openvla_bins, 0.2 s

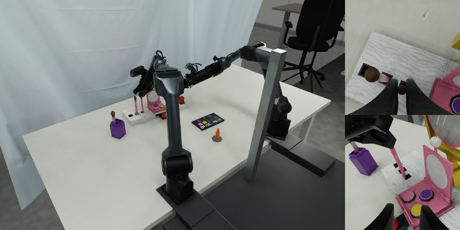R 17 -142 1283, -91 42 -1, -9 -18 98, 23. L -153 -102 1233, -42 55 72, 60 -43 68, 7. Camera 722, 0 -84 -54

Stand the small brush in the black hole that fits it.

128 128 128 128 128 128 59 128 129 128 130 126 128 0
